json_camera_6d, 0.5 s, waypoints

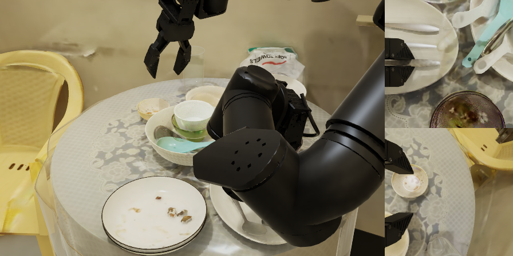R -76 -151 1161, -23 72 66, 84 -20 51, 70. L 152 127 920, -5 75 66, 93 -21 31, 9. Camera 630, -1 -84 -54
{"right": {"position": [-0.076, -0.151, 1.161], "rotation": [-0.494, -0.670, 0.554, 0.838, -0.197, 0.509], "gripper": 0.070}, "left": {"position": [0.152, 0.127, 0.920], "rotation": [-0.376, -0.631, 0.679, 0.925, -0.212, 0.315], "gripper": 0.009}}

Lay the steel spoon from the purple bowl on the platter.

{"right": {"position": [-0.076, -0.152, 1.161], "rotation": [-0.491, -0.672, 0.555, 0.838, -0.191, 0.510], "gripper": 0.070}, "left": {"position": [0.154, 0.130, 0.922], "rotation": [-0.378, -0.628, 0.680, 0.924, -0.215, 0.315], "gripper": 0.023}}
